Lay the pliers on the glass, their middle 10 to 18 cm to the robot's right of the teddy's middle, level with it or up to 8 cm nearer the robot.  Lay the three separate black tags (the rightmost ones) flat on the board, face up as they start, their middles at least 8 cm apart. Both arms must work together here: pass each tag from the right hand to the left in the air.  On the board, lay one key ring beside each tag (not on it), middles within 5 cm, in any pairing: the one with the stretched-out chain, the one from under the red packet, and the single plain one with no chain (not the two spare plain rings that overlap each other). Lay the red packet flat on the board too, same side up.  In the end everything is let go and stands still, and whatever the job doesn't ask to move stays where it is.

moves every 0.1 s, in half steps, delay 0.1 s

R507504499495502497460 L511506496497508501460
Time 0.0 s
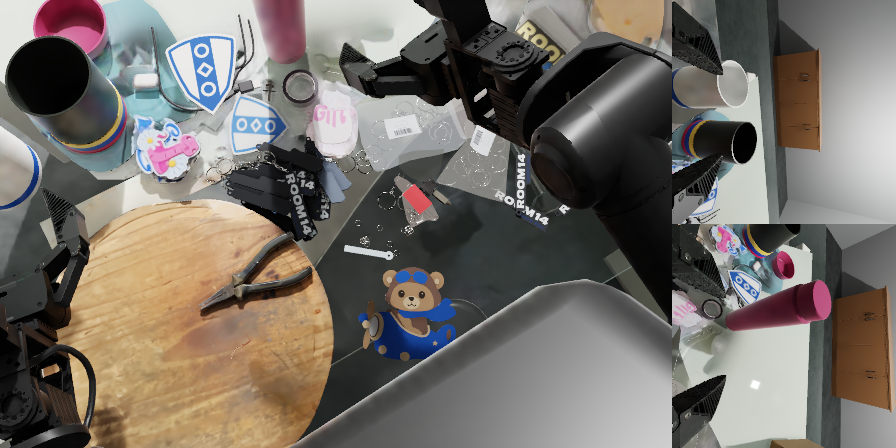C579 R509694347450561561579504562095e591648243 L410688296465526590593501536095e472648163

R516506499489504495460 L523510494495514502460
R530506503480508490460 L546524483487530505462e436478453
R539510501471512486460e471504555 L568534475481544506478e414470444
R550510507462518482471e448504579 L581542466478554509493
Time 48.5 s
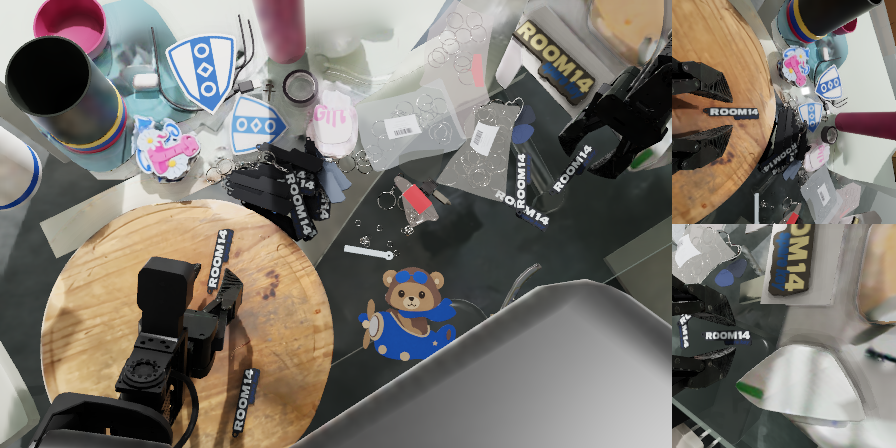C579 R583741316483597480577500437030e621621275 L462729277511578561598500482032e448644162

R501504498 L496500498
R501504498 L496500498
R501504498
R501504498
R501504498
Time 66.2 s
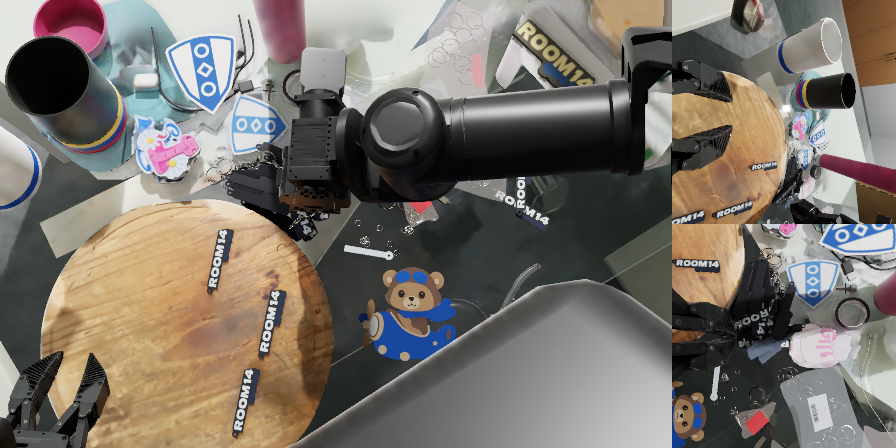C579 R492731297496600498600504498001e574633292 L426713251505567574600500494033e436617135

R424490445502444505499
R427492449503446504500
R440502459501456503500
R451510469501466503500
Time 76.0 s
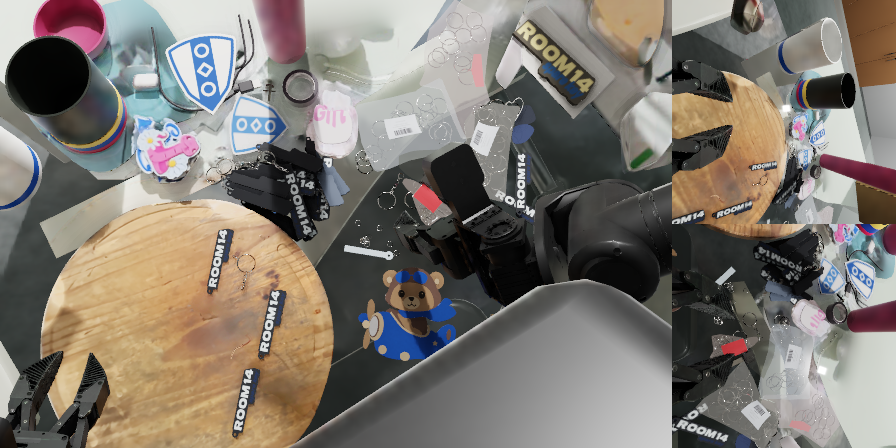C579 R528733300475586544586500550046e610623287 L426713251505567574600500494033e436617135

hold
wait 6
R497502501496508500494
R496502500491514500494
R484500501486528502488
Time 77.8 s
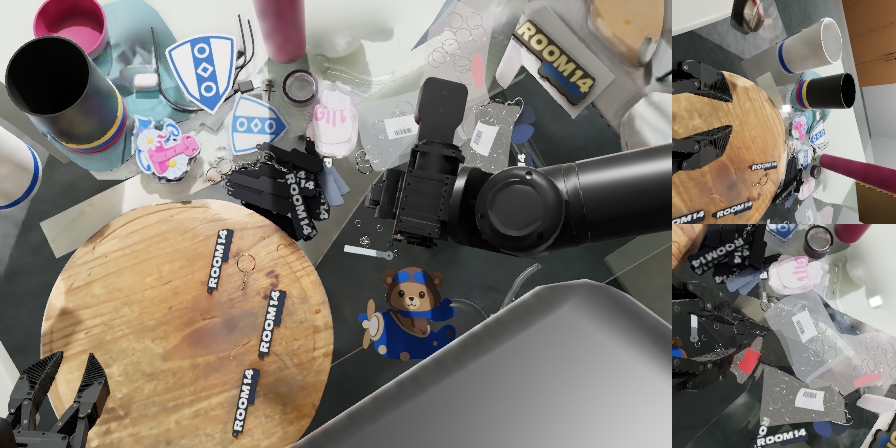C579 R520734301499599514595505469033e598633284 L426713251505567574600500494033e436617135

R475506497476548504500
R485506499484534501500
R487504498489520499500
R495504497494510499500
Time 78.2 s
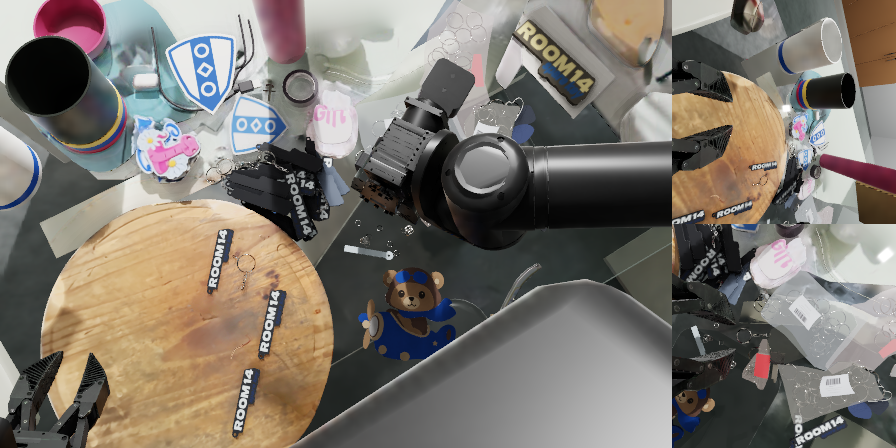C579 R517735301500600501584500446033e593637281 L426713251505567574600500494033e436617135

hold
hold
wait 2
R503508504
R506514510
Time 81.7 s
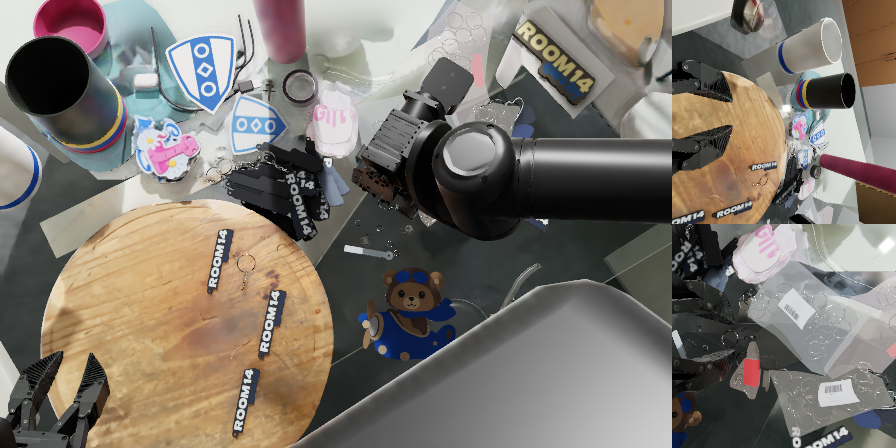C579 R517742304500600500583500444034e590638281 L426713251505567574600500494033e436617135

R504506497
R504506497
R504506497
R504506497
R504506497
R504506497
R504506497
R504504497
R504502497
R504502497500500500494
R502502496500500500494
R503502495500500500488
R504502495500500500488
R504504495500498500488
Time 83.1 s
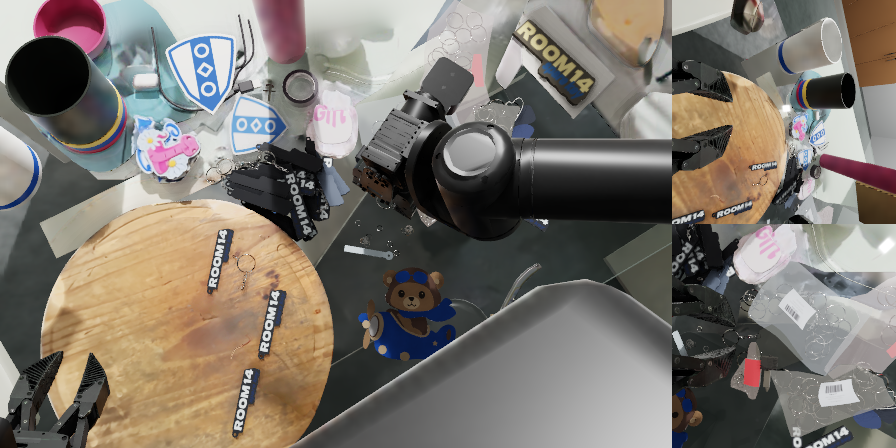C579 R517741304500600500583500444025e590638281 L426713251505567574600500494033e436617135

R504504497500498500488
R504504497500500500488
R504504497501500498494
R504504497501500498494
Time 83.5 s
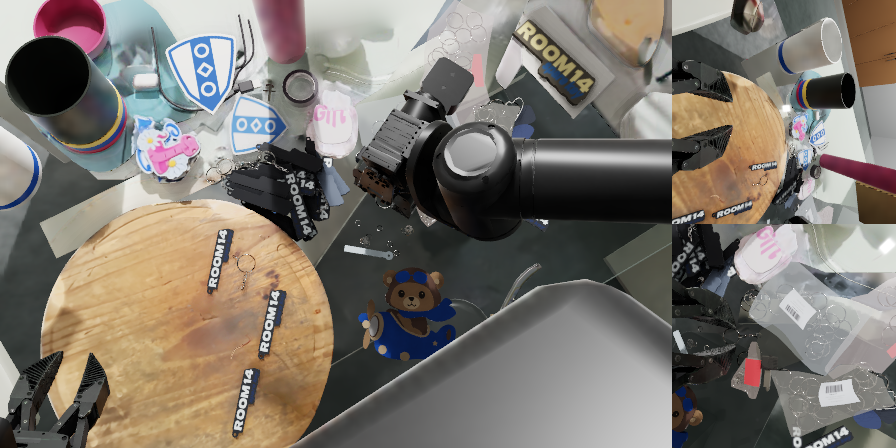C579 R517741304500600500583500444024e590638281 L426713251505567574600500494033e436617135

R504504497500500500494
R504504497500498500504
R504504497
R506504496
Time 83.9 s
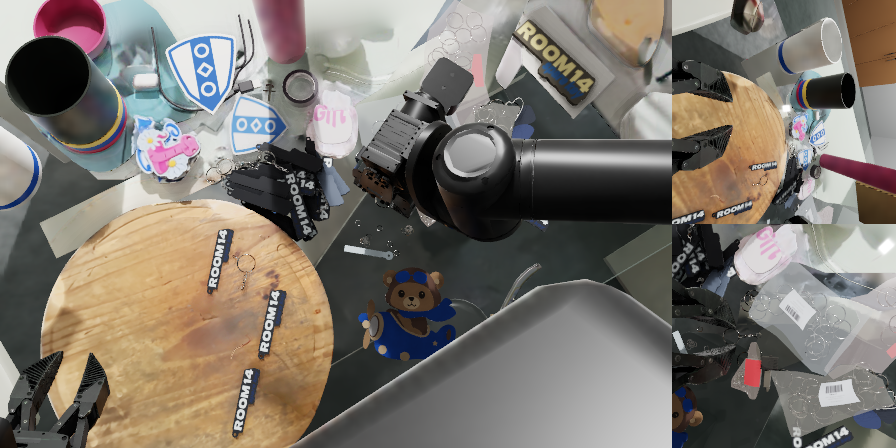C579 R517741304500600500583501444024e590638281 L426713251505567574600500494033e436617135

R504504497
R504504495
R506504496
R504504497
R504504497
R504504497
R504504497
R505504498
R505504498
R504498497
R504492497
R504478495498498499500
R501464498500496500500
R492460489500494500500
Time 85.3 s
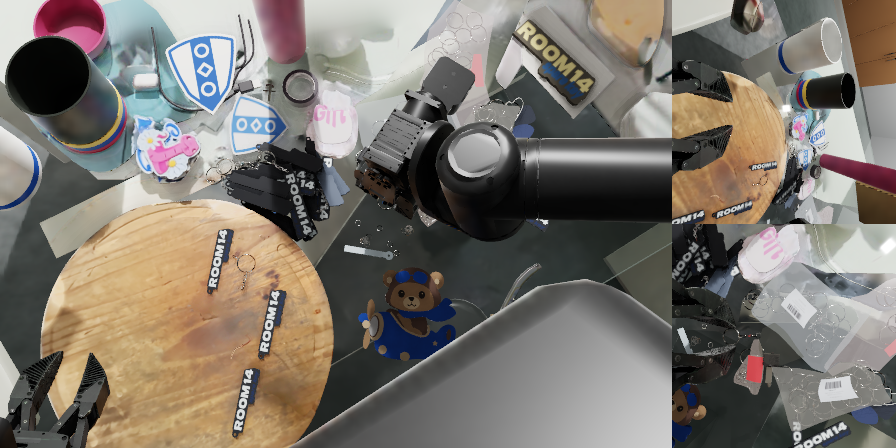C579 R518738303500600500584500446024e592637281 L426713251505567574600500494033e436617135

R483462480502494501500
R467474459502494501500
R456484439500494500500
R446490420497492501500
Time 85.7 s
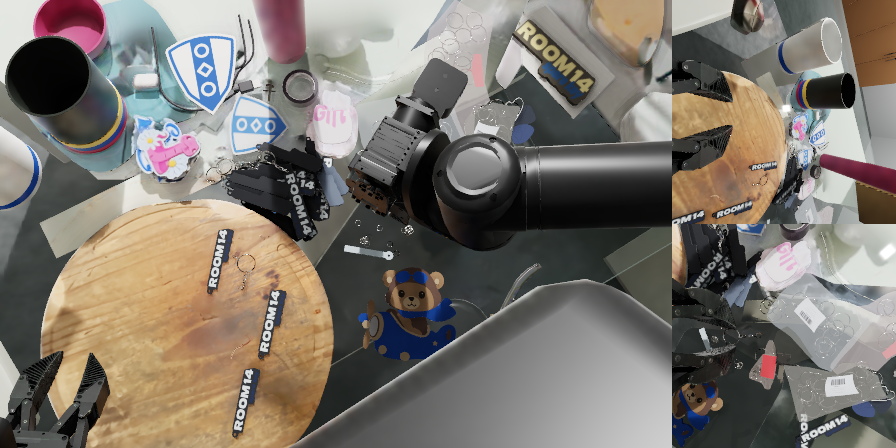C579 R513732296501600501586500449024e590638280 L426713251505567574600500494033e436617135

R443492416499492502500
R441494416499492502500
R441494411497492501500e450518484
R442494414497494501500e447516485
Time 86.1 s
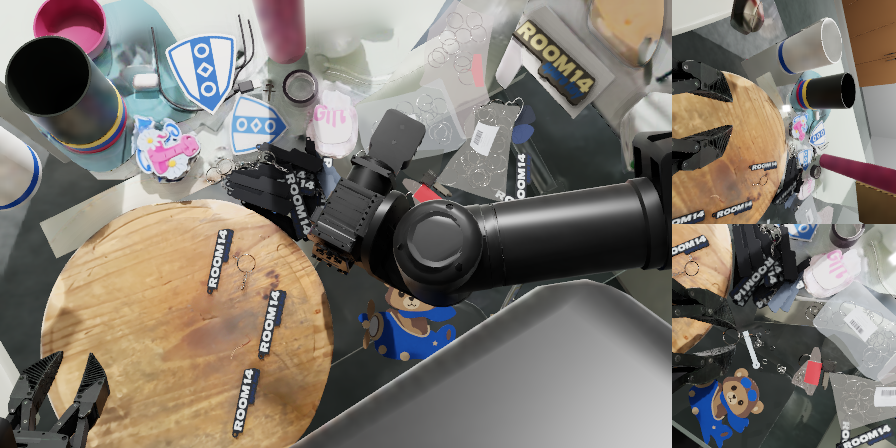C579 R502731280501600500588500453024e582643276 L426713251505567574600500494033e436617135

R442494423499494502500
R442494423499494502500
R445496422500492500500
R455506433500494500500
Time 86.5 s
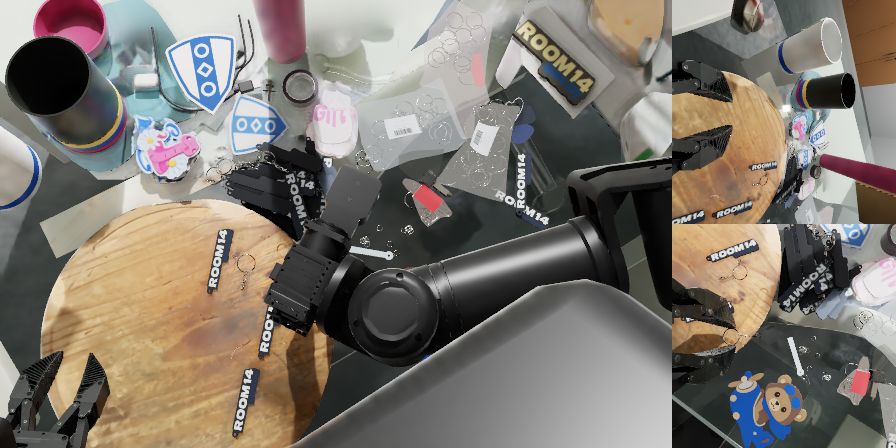C579 R491730265500600501590500457024e572646271 L426713251505567574600500494033e436617135

R464516447
R482524469498498499500e470500497
R491526482e479496507
R496518503
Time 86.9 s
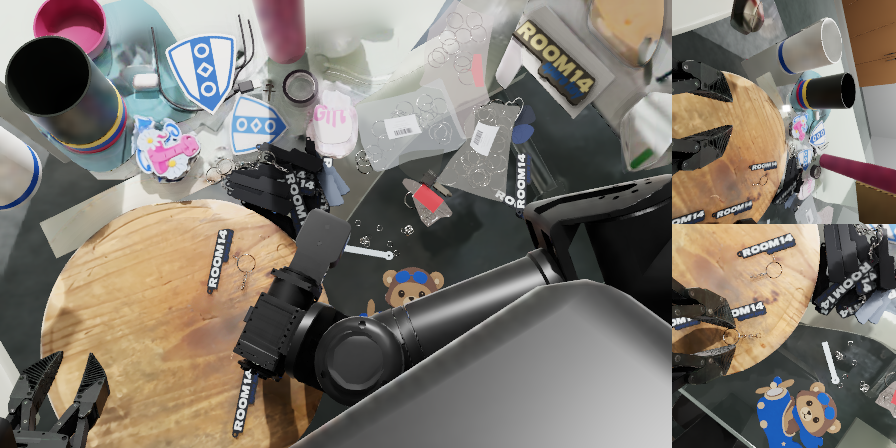C579 R487735257500600500591499458024e565647268 L426713251505567574600500494033e436617135

R497510501
hold
hold
R499498497499498502514
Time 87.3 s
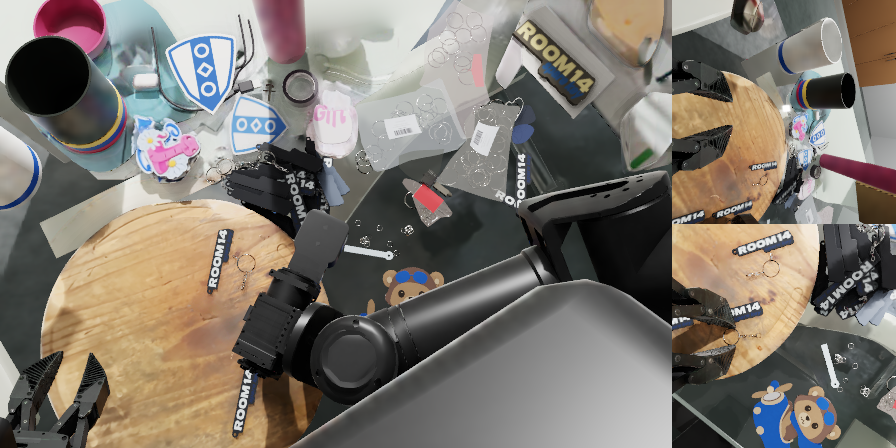C579 R486736258500600500591500458024e564647268 L426713251505567574600500494033e436617135

R499498497500498500506
hold
hold
hold
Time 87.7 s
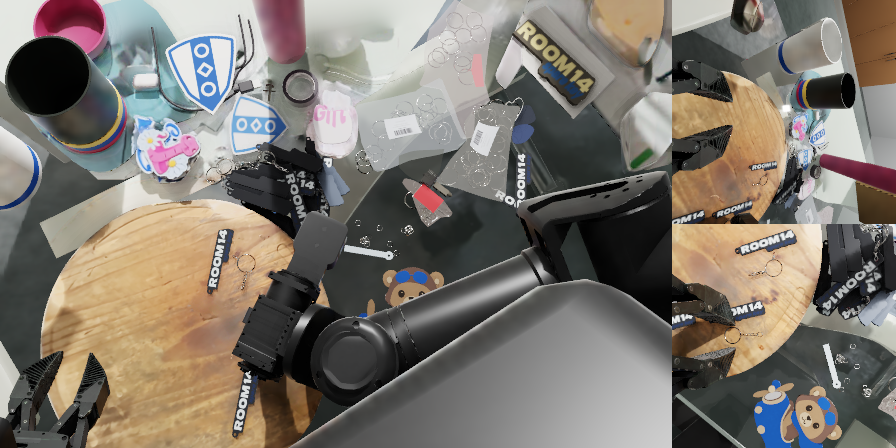C579 R486736257500600500591499459030e564647268 L426713251505567574600500494033e436617135

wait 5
R500492500504494502500
R501484503506490501500
R518476513513478500520
R532470529520466501520
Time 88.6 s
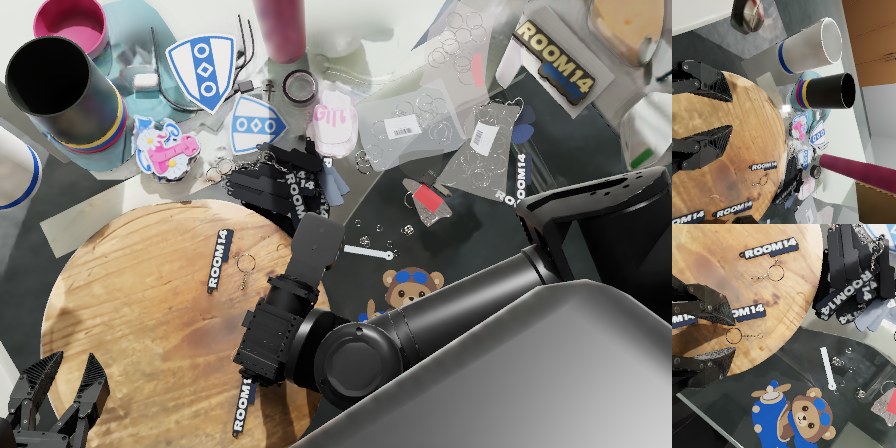C579 R487733259500600506594502466034e567645272 L426713251505567574600500494033e436617135

R564480551524458501515e556470567
R585488573529456501506e577460575
R605496587530456499500
R610498589527456500500
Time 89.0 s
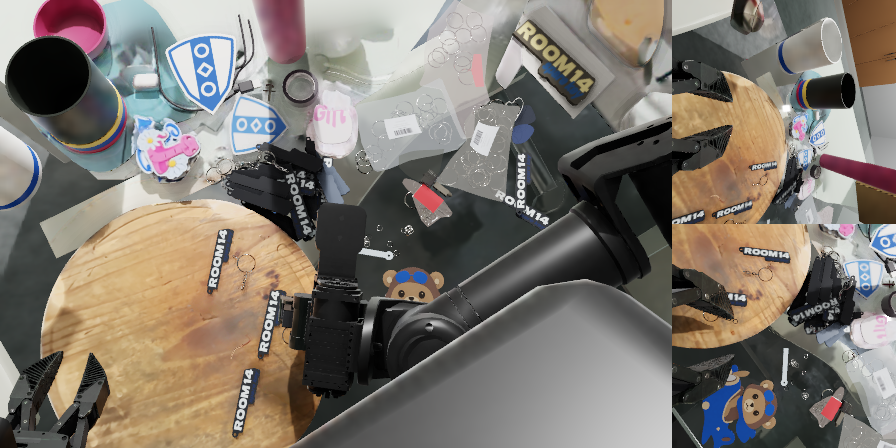C579 R499730269494598521600507494049e577640282 L426713251505567574600500494033e436617135

R615500592528456498500
R617500593528458498500
R612504586526460497500
R609506582524464496500e595436506
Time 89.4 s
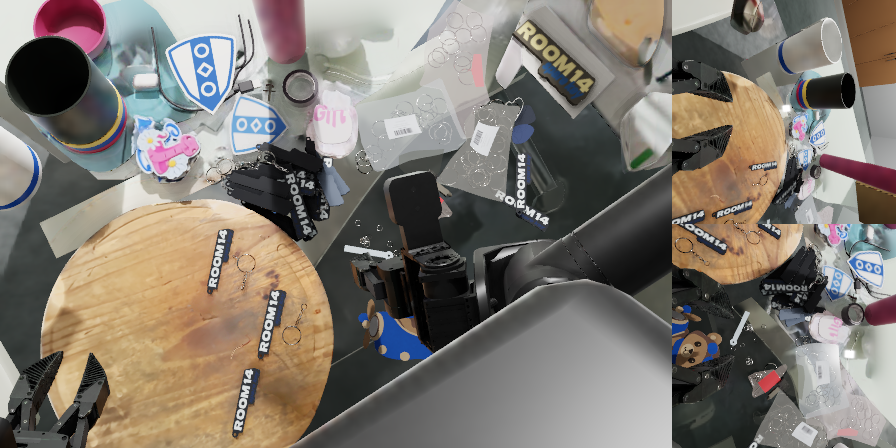C579 R522730288482590539595505532050e598626291 L426713251505567574600500494033e436617135

R584514561519474498500e570458494
R566524543512484497500
R536526518506490496500
R519522507
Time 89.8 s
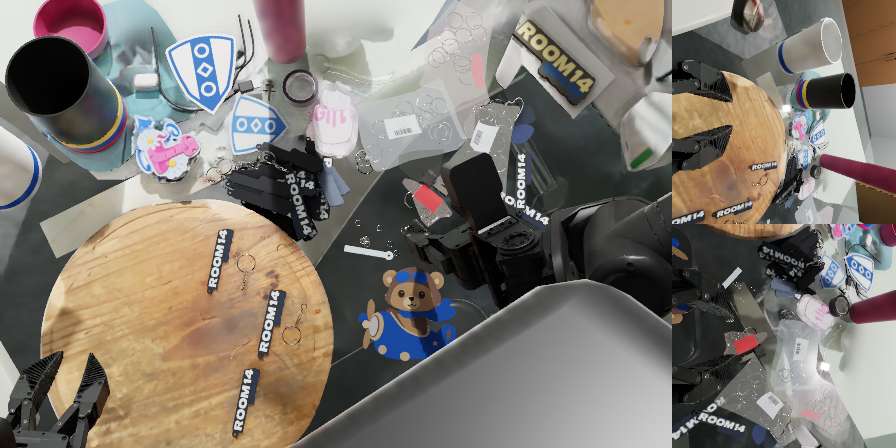C579 R534733298477586545589500546050e608620292 L426713251505567574600500494033e436617135

R504512497
R502504496
hold
hold
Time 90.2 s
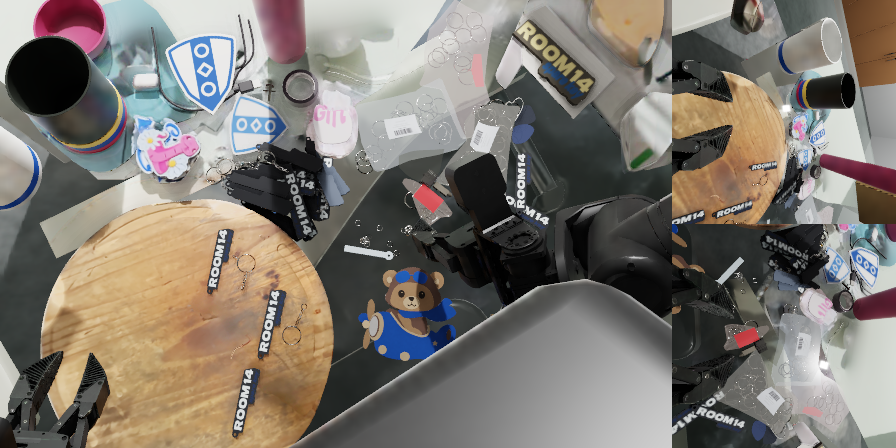C579 R534734298477586545589500546050e607620291 L426713251505567574600500494033e436617135

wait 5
R498510504
R496518509
R493526510
R491530509
R493524505
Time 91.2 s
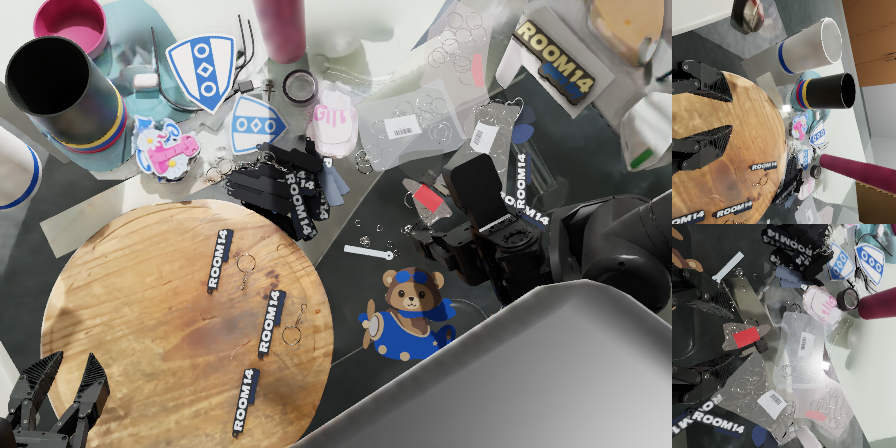C579 R534738299477587544588500547050e606622291 L426713251505567574600500494033e436617135

R496516503
R496508503
R498506504
R496502503
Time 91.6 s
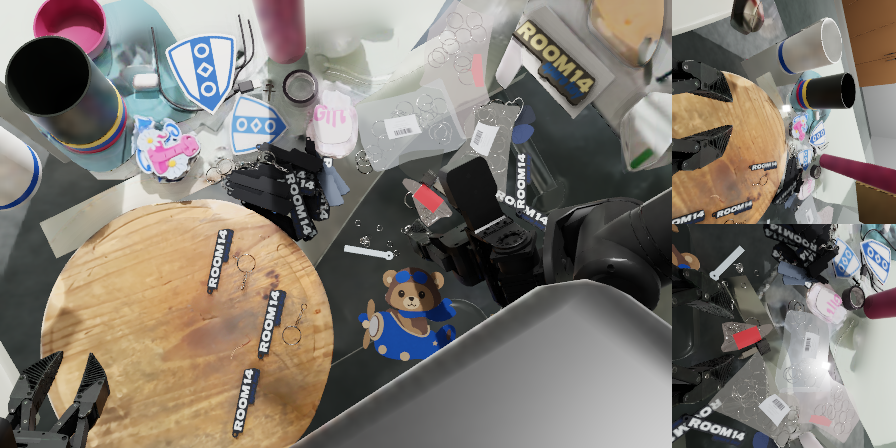C579 R534742299477587544588500547050e604624290 L426713251505567574600500494033e436617135

hold
R496500503
R496500503
R496500503
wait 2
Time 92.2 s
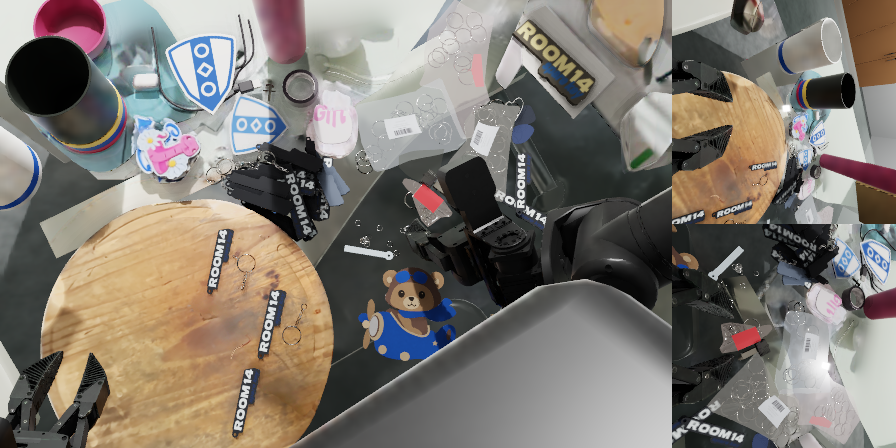C579 R533742299477586544589500546050e604624290 L426713251505567574600500494033e436617135

hold
R500500500500500500494
R500500500500500500494
R500500500500500500488
R501500498500500500488
R501500498498500499488
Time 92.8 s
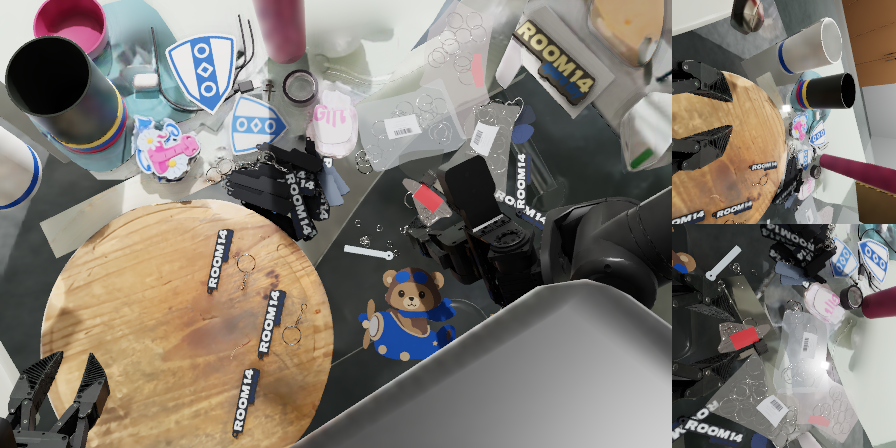C579 R533741300477586545589500546040e604624290 L426713251505567574600500494033e436617135

R502502496498498499488
R503502495498498499488
R503502495498498499494
R503504495498500499494
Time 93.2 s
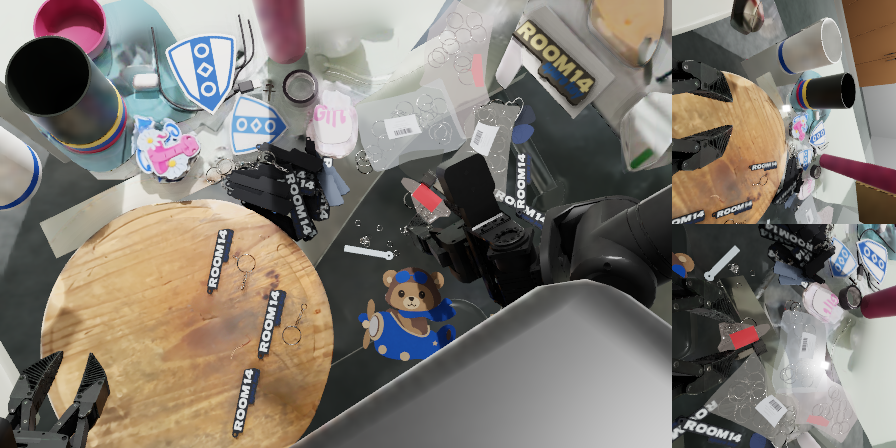C579 R533741300477586545589500546038e604624290 L426713251505567574600500494033e436617135

R503504495500500500494
R503502495500500500504
R503504495
R503504495
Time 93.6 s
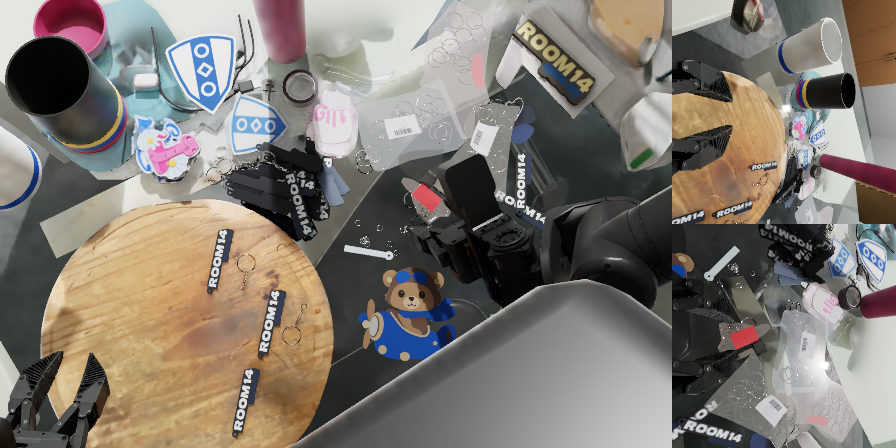C579 R533741300476586545589500546038e604624291 L426713251505567574600500494033e436617135

R503502495
R503502495
R503504495
R503502495
R503502495
R503504495
R503502495
R503502495
R503504495
R504502493498496499500
R503502490498494499500
R503496486498486499500
R503492481498482499500
R502478487500480500500
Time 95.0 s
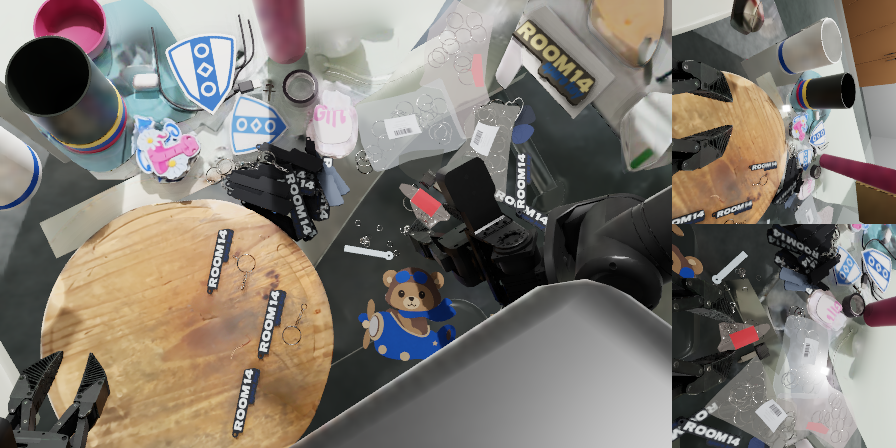C579 R533741297473587542585500553038e606622291 L426713251505567574600500494033e436617135

R496464494502478501500
R487458494502478501500
R478458491502478501500
R454468480502478501500
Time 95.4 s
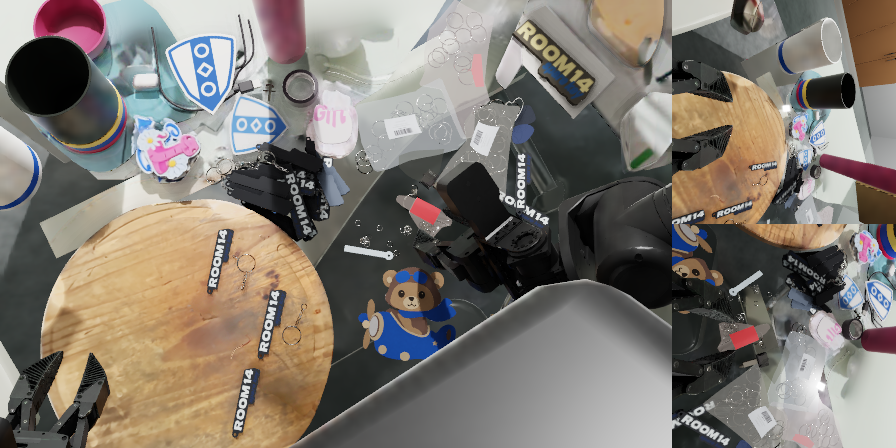C579 R531734294467587537575500566038e607618294 L426713251505567574600500494033e436617135

R437478469502478501500
R415484456501478503500
R406488452501478503500e454532502
R401492447499476502500e447536499
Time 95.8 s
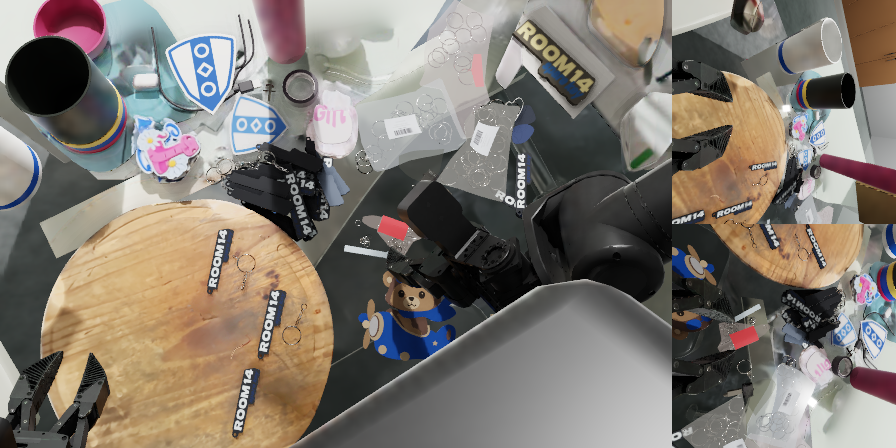C579 R517732286462587532563499578038e600620296 L426713251505567574600500494033e436617135

R403492448498478504500
R404494451501478503500
R403492453501478503500
R398490453501478503500
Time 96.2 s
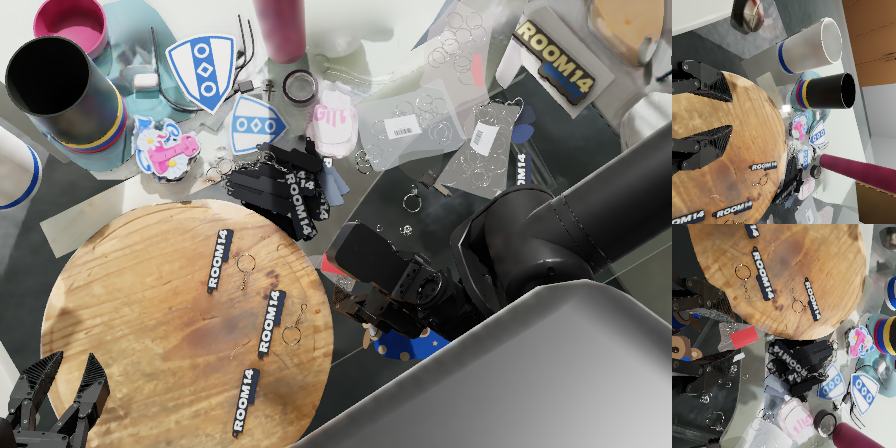C579 R502731276458587525552500586038e590625296 L426713251505567574600500494033e436617135

R400492454501478503500
R400492454503476504500e429526485
R403492453501476503500e429524481
R406492450499480502500
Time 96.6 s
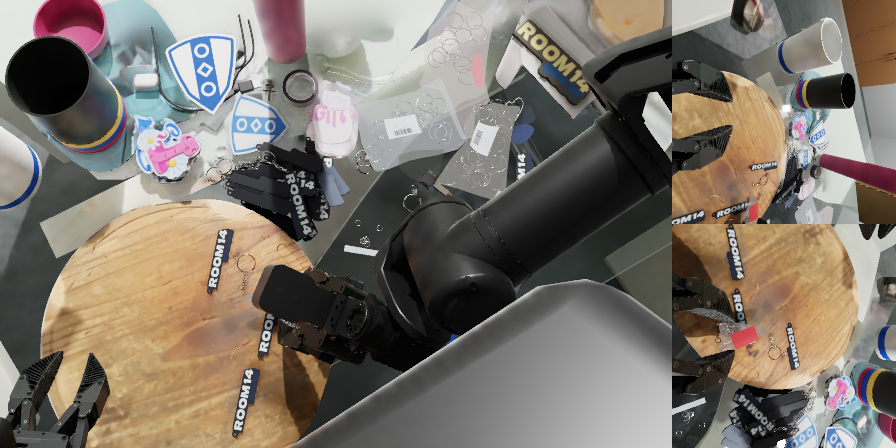C579 R483731266454587518536500593038e575630295 L426713251505567574600500494033e436617135

R408494451501480503500
R423504462501484503500
R440514473501488503500
R466522488502492501500
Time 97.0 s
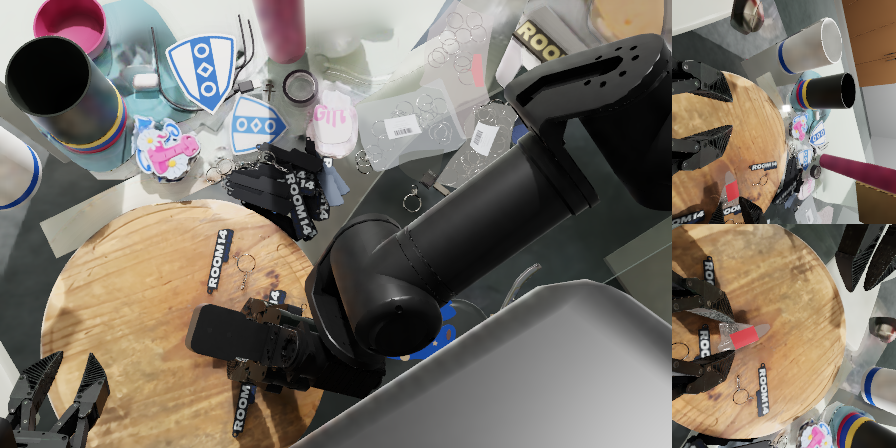C579 R466732256452587511523501597038e560633291 L426713251505567574600500494033e436617135

R485524495
R497520501e504514482
R498512499e510514485
R498504499
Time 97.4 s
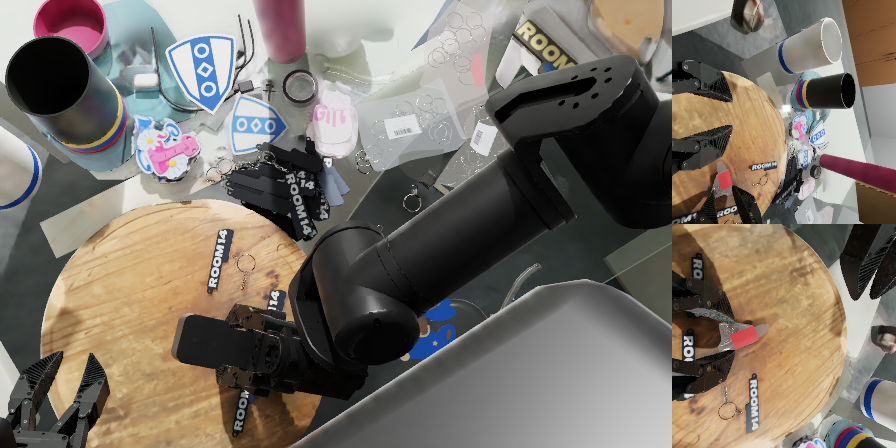C579 R464736255451587510521500598038e557635288 L426713251505567574600500494033e436617135

hold
hold
hold
R499498502500500500514
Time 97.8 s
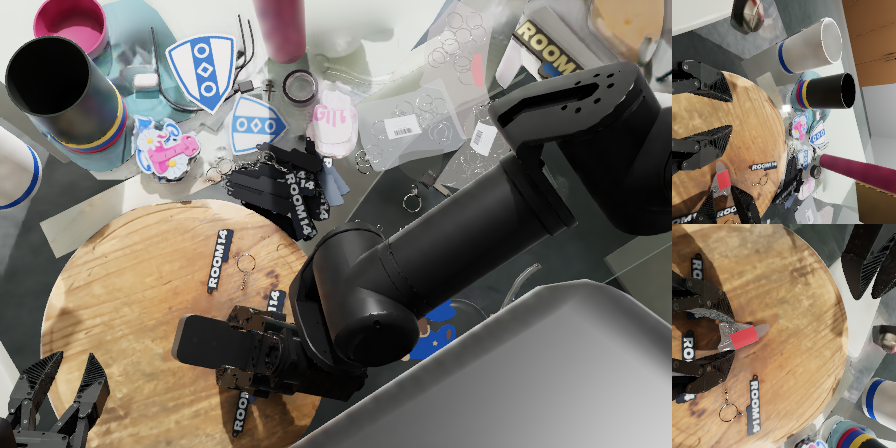C579 R464736255451587510521500598038e558636287 L426713251505567574600500494033e436617135

R499500502500500500512
R499500502500500500509
hold
hold
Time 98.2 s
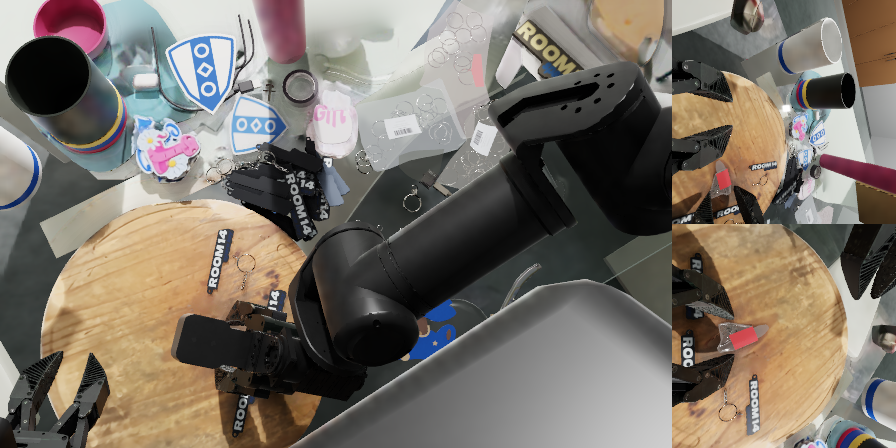C579 R464736255451587510521500598049e558636287 L426713251505567574600500494033e436617135

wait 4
R502492501498508499500
R502482501496516498500
R515474505488532497494
R529470514483546494494
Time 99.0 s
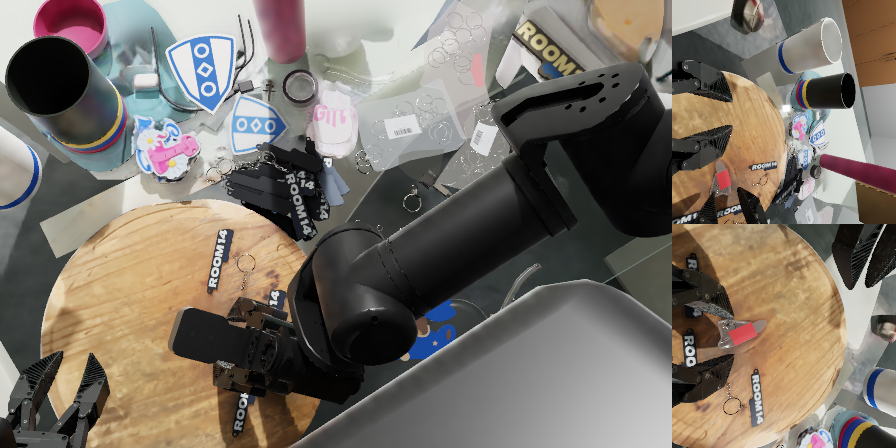C579 R465734257454588513530502595048e560636287 L426713251505567574600500494033e436617135

R554480535482556491488
R573488547480562490488e581518480
R590500557480564490491e592514476
R594504557478564491495
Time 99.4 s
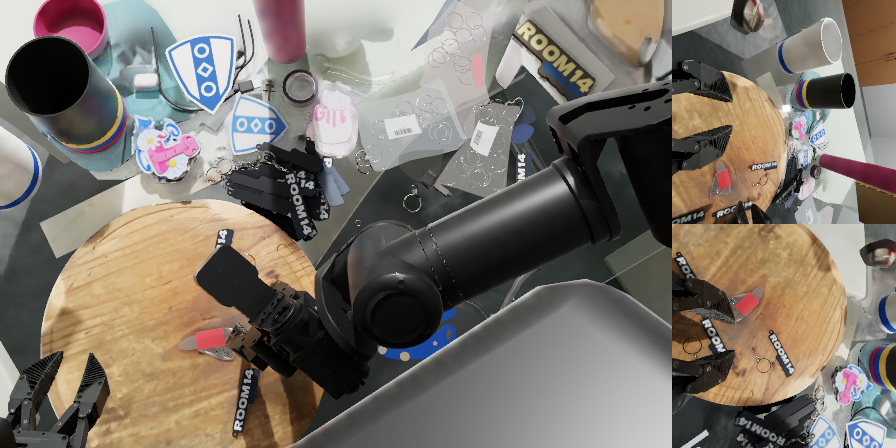C579 R478730267467593519571511570035e573638285 L426713251505567574600500494033e436617135

R598504559478562489500
R596502563481562489500
R595502562480562490500
R595502562480562490500
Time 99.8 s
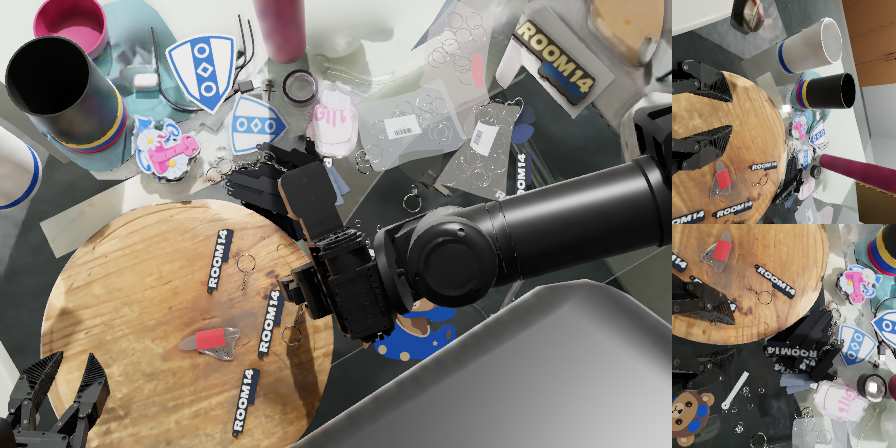C579 R497730280482597516595512529033e588638282 L426713251505567574600500494033e436617135

R595502564481562489500e560492478
R595502562481562489500e553492477
R590504557482562491500
R586506556482558491500
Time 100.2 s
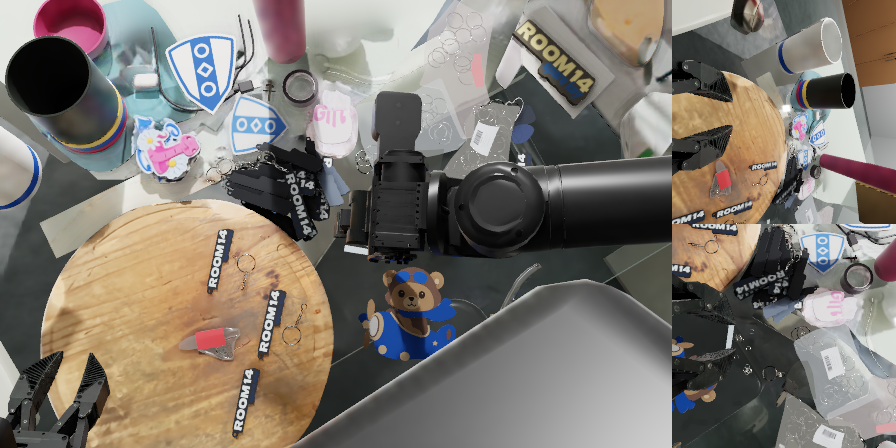C579 R515730294495600507598506482033e598636279 L426713251505567574600500494033e436617135

R567516541486542491500
R550524534492530494500
R525524512495514497500
R511520505
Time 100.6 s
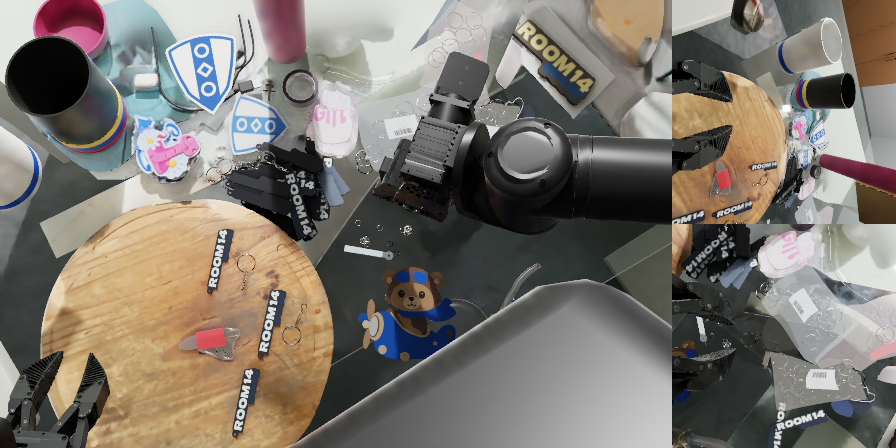C579 R525733300499600500592501461033e601635278 L426713251505567574600500494033e436617135

R502510496
R498504495
R498502495
R498502495
